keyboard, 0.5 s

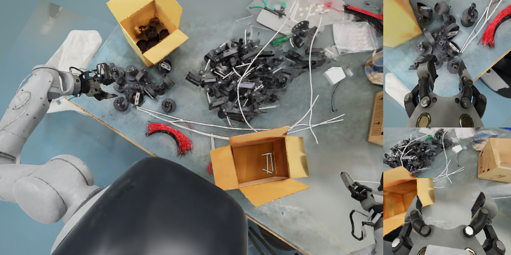R 529 688 -17, 14 59 80, 99 -2 -16, 121. L -330 873 334, 64 74 20, 24 5 -97, 51. Camera 1017, 0 98 19, 100 0 0

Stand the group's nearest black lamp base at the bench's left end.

L> a32 f38 s17 k2 e19 j8 x1
